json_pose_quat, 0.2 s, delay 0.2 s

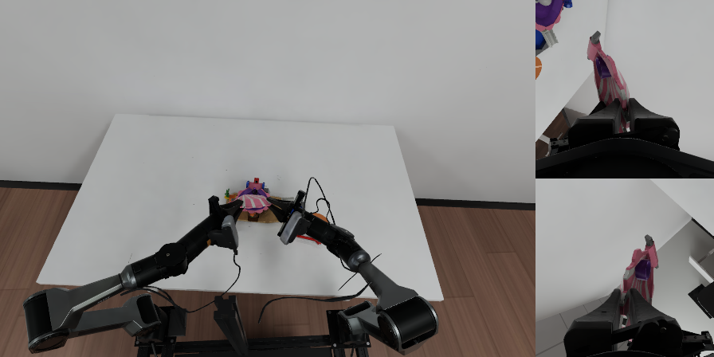R 271 -45 318, 52 85 2, -60 38 -70, 8. L 243 42 346, 77 -60 -21, 39 18 90, 7. Camera -156 -22 1053, 57 -2 -82, 1 -100 3
{"right": {"position": [0.271, -0.045, 0.318], "rotation": [0.708, -0.549, 0.435, 0.089], "gripper": 0.008}, "left": {"position": [0.243, 0.042, 0.346], "rotation": [0.606, 0.619, 0.474, 0.158], "gripper": 0.007}}

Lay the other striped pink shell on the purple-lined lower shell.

{"right": {"rotation": [0.706, -0.552, 0.434, 0.086], "gripper": 0.000}, "left": {"rotation": [0.605, 0.617, 0.476, 0.161], "gripper": 0.021}}
